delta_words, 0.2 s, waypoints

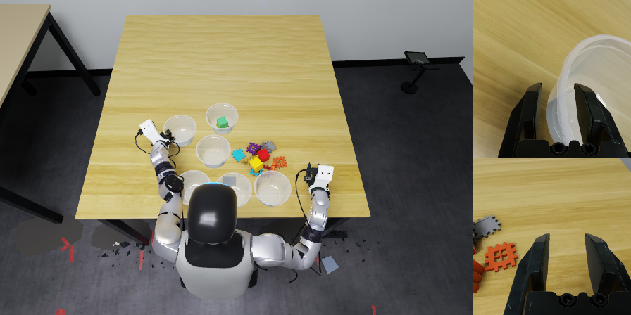R 304 896 436, 10 27 96, 99 1 -10, 30. L -289 962 618, -8 55 83, 86 -39 33, 28. Camera 1028, 1 89 46, 100 -1 0

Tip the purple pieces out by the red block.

R right 0 tipaway 0 open 1 L left 2 up 9 away 3 tipaway 1 open 1
